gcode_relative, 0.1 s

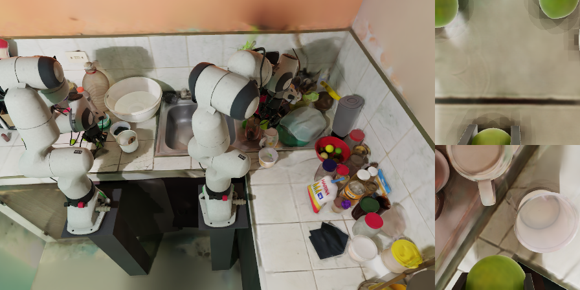R 281 -555 231, -16 16 -97, -83 -56 4, 44. L 374 351 13, -1 0 -100, -1 -100 0, 30. Camera -599 -267 1189, 62 -3 -78, -5 -100 0

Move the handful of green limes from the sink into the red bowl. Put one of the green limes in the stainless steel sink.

T1 G91 G1 X-2.8 Y-11.3 Z-2.1 A-1.5 B0.0 C-2.6 S4.1
T2 G91 G1 X-0.2 Y0.4 Z0.2 A0.0 B0.2 C0.1 S0.1
